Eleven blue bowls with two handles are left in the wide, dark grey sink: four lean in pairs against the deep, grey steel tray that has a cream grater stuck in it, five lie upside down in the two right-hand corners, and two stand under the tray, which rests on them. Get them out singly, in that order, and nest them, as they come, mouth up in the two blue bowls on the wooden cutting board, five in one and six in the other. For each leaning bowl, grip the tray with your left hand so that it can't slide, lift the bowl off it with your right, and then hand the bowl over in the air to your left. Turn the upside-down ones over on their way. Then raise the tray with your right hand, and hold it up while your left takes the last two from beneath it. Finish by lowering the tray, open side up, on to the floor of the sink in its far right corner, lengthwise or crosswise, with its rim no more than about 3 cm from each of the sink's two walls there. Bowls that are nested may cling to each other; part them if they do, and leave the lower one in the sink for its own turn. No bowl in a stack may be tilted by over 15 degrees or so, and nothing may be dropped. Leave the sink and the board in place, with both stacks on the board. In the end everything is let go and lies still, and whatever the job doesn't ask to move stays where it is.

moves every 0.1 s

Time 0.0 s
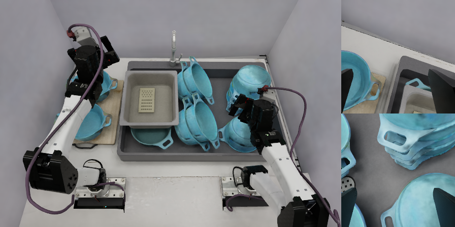C560 R579701373508548588595524479092 L431654408480517596594476524093

R496499498500498501460 L502504498498501500460
R492497496500496502460 L503508496496502501460
R483493492499490504460 L508518490491504502460
R475489488500486506484 L511525485486506503485
R465484485499481507489 L516534479482508504490
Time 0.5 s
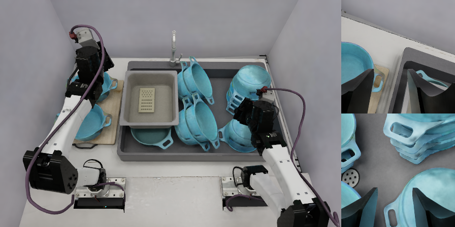C560 R576702371501550587595526484041 L432659406481525595595479525042

R458479483500477509500 L520538475479510504500
R462479487500480508500 L517529478483509504500
R461477486501479508500 L517530476482510504500
R459477484500478508500 L517530475482510505500
R464478486501480507500 L515524478485509504500
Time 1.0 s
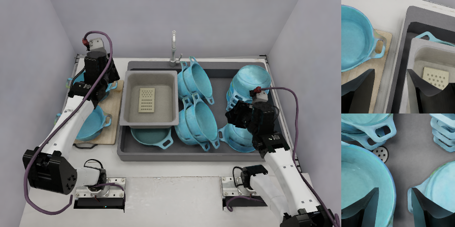C560 R563698365477551583594535504040 L438672398488546588597487520041

R462475485501479508500 L517527477483510504500
R460475483501478509500 L517530477481510505500
R464476485501480508500 L515526481484509504500
R462474484501479509500 L516529480483510504500
R463475484501479509500 L515526481484510504500
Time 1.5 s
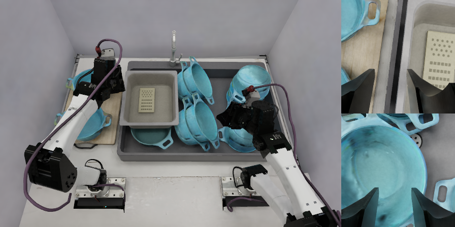C560 R552694360456550575587543523040 L443684391494564577599494513041

R465476485501481508500 L514521483486509504500
R466476485501481508500 L513520486488508503500
R470478487501484507500 L510516489490506503500
R473479488501485507500 L508512492493505502500
R477480490501487506500 L507510493494505502500
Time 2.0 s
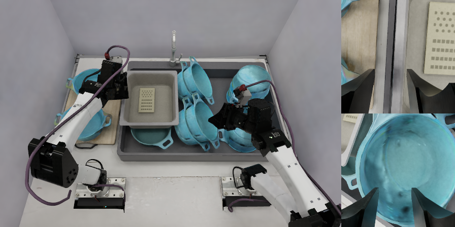C560 R543691355440548564579549538040 L446692386497574567600498507041

R481481492502490506500 L506508494496505501500
R483480494502491506500 L505507495497504501500
R484480494503492505500 L504507496497504501500
R484480495503492505500 L504508496497503501500
R484480495503492505500 L504509497497503501500
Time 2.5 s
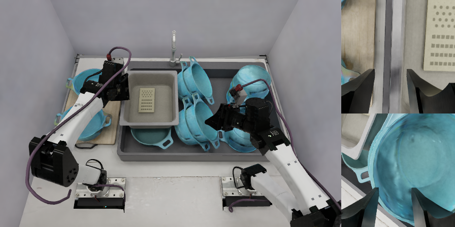C560 R539690353434547558575552542040 L447693385498575566600498505041

R484479495503492505500 L504510496497503501500
R487480497503493505500 L504509497497503501500
R489480498504495505500 L504506498498503501500
R492482500504496504500 L504503499499503501500
R493482500504497504500 L503502499
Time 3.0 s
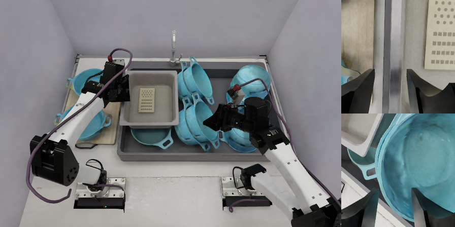C560 R537689352431547555572553544040 L447695385498577564600499505041

R493482501504497504500 L503502499
R493482501504497503500 L503502499
R494484501504497503500 L502502499
R495488501503498502500 L502502499
R497495500
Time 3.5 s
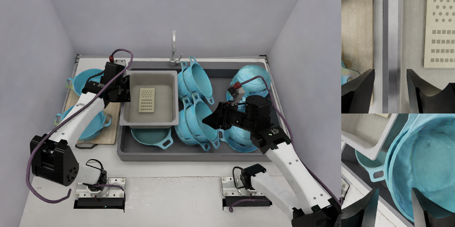C560 R536685352429543555569554548040 L448696384499577564600500503041

hold
hold
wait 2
R498503502 L499502500
R495505503 L499505501
R489511506 L499510501
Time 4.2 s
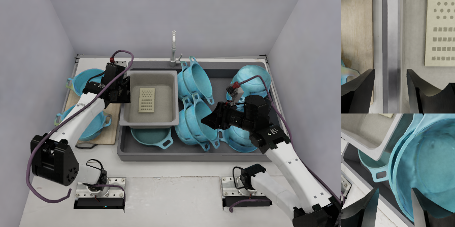C560 R534685352427542554568554550040 L448697383499578563600500502041

R485517509 L499513503
R482524512499502500500 L499514505
R481532513498503499500 L500513506
R483532513498504499500 L500507507503499499500
R485528512500505499500 L500502508503499498500
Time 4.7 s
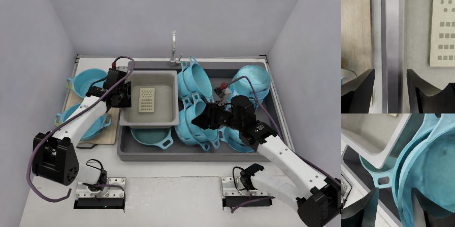C560 R525691354425543550566555551040 L448704382498579561600501502041

R490521511501505500500 L500497508503499498500
R495517510501505500500 L499496507503499499500
R500514508501505499500 L499497506503499499500
R503513505500504498500 L499497505503499499500
R504513502500503498500 L499497505
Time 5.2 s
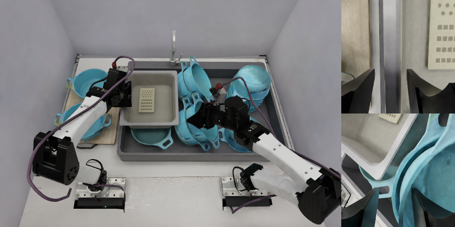C560 R521693356425541553566555551040 L449704383499578562600500501041

R505514501499503498500 L499497504
R505515500498503497500 L499497503501499500460
R506516500498503497500 L498498502501499500460
R505514499498503497500 L498498501500499500472
R504509499498502498500 L497499501500499501483
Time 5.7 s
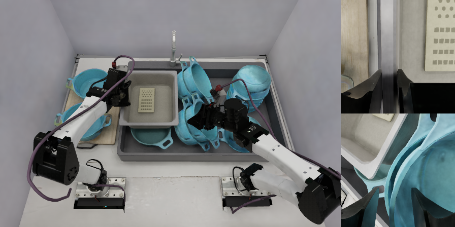C560 R522696356427542554568554549040 L449704384500577563600498501018

R502503500 L497498501500499501483
L497499500500499501483
R500500500500500500460 L497499500
R500500499500500500460 L497499500
R500500499500500500473 L497499500
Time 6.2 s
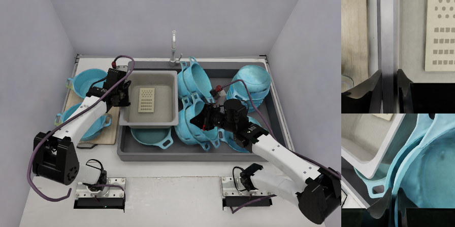C560 R522696356427542554568555548006 L449704384500577563600498502018

R501501500500500499494 L497499500
R501501500500500499494 L497499500
R501501500500500499494 L498499500
L498499500
L498499500
L498499500
L498499500
R501500500 L498499500
R502500500 L498499500
R503499500 L498499500
R505497500 L498499500
R509493500 L498498501
R513489500 L498499501
R518478500 L499499501
R521466501 L499499501
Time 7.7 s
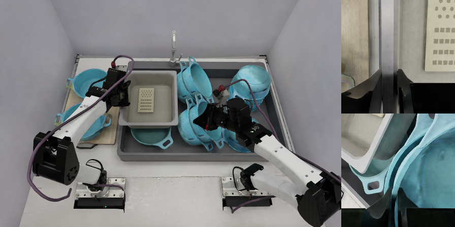C560 R527696356430546554571554546006 L448703384500578563600498502018

R521454500502498502494
R517447499504496504494
R512449498505495504494
R506459496504494504494
R502465495503494504494
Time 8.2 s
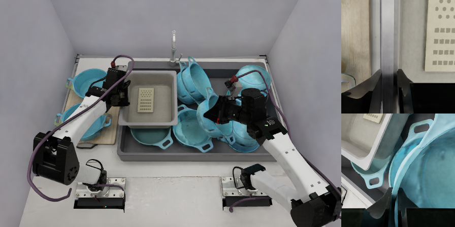C560 R535685357432548555573553543006 L448703384499578563600499503018

R501466496504494505494
R501465499505495505494
R500465501506495506494
R498466501506495505494
R497469501506495505494
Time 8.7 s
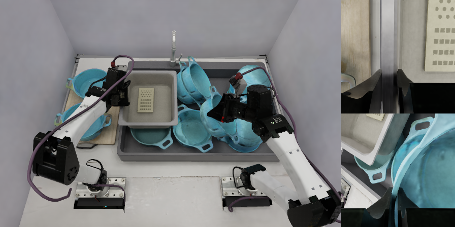C560 R538680356432549554573554543006 L448703384499578563600499503018

R497469502506496505494
R498469503507496506494
R498470503507496506494
R496472503507496506494
R494474503507496505494
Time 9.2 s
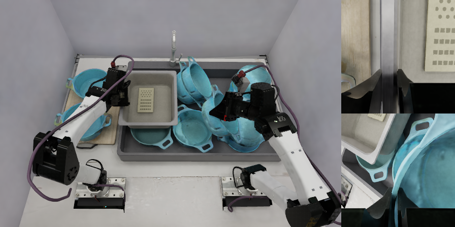C560 R539678356432549554572554543006 L448703384499578563600499503018

R493476503507496505494
R494476503507496505494
R494476504507496505494
R494478504507496505494
R495484504505497504494
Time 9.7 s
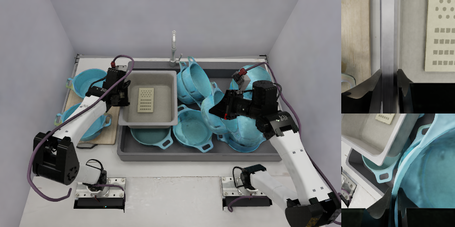C560 R538674356429546553569555547006 L448703384499578563600499503018

R497491503504499502494
R499495503
R500497502
R500498502
hold
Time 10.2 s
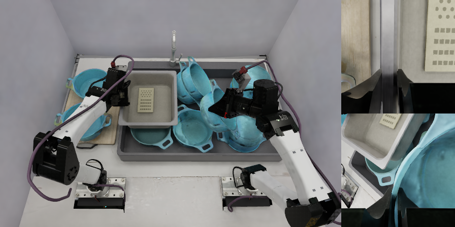C560 R537672356427543553568555549006 L448703384499578563600499503018

hold
hold
hold
hold
hold
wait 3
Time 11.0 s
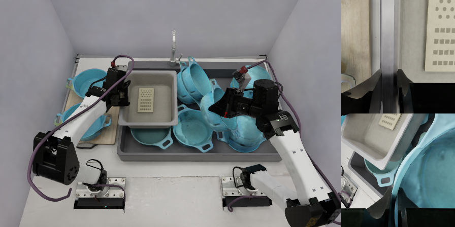C560 R538672357428543554569554548006 L448703384499578563600499503018

hold
hold
hold
R499499499501498500494 L501500500500500500530
R497498499502496499494 L501500500500500500530
R493496499506493496494 L501498500500500500528
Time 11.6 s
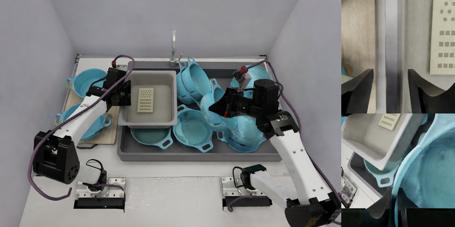C560 R538672357428543555569554549006 L446703385496577564600504502045

R489494499510489494494 L505496497499499495500
R485495500513484491494 L507487496499499494500
R483496501515482488494 L509478495499499493500
R484497503517480487494 L512466494499501494500
R484497502519479486494 L513461491498502495500
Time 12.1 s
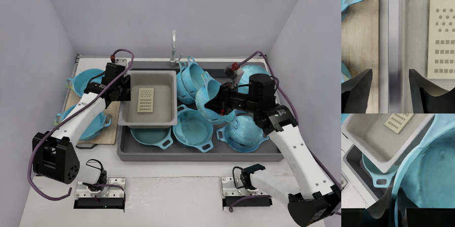C560 R533667358423541549563538567006 L447695388496573568600504502047

R486500502519479486494 L516461488498505497500
R486501501519478486494 L520465485498508498500
R486503501518477486494 L522470484498510500500
R487504501518477486494 L523473484498511500500
R487505500518476486494 L523472486499511501500
